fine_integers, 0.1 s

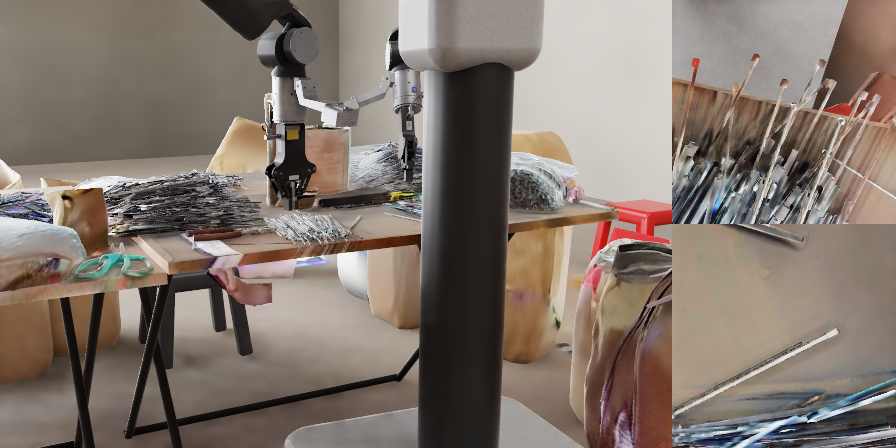R 335 -69 70, -41 13 -90, 86 -28 -43, 0. L 230 202 52, 0 1 -100, -34 94 1, 7. Camera -1027 579 284, 92 -34 -20, -34 -94 -1
33475,-6908,6994,-22294,-16292,3737,0,23018,20175,5250,-5341,30925,151,663

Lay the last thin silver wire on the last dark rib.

33464,-6908,7000,-22299,-16293,3738,0,21840,21811,5267,-7898,30425,38,608
